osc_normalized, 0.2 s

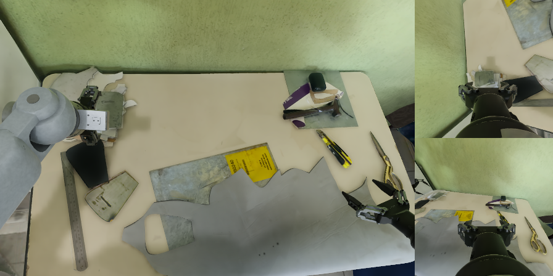R 301 -343 180, 78 23 -59, 27 -96 -1, 102. L 542 321 105, 49 -19 -85, -86 5 -50, 102. Camera 148 200 853, 39 -20 -90, -9 -98 18

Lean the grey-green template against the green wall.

[0.000, 0.000, 0.000, 0.000, 0.000, 0.000, -1.00, 0.071, -0.008, -0.027, 0.149, 0.037, -0.304, -1.00]
